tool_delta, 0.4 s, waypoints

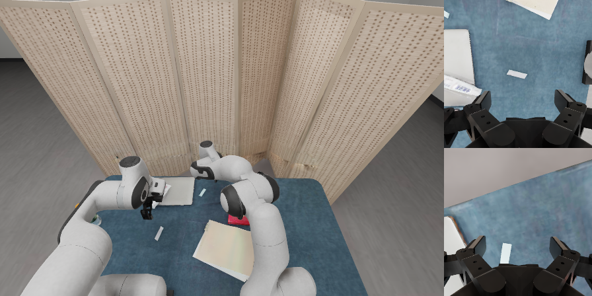R -84 1084 763, 0 100 0, 94 0 -33, 85. L -318 854 439, 0 100 -3, 1 -3 -100, 85. Camera 1161, 0 72 70, 100 0 0

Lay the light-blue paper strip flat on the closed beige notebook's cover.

R480495499500499467494
